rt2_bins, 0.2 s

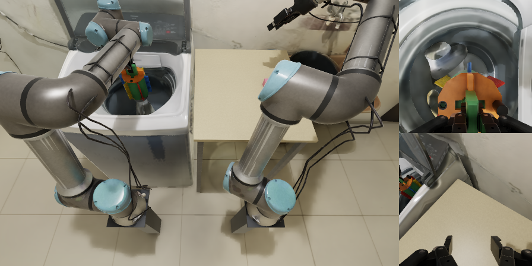R 651 -322 1118, 20 55 -81, 65 -70 -31, 61. L 608 331 917, 1 0 -100, 100 -2 1, 16. Camera -184 3 1611, 52 -1 -85, 0 -100 2

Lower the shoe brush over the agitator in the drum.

0 128 128 128 128 128 128 80 128 128 105 128 128 128 255
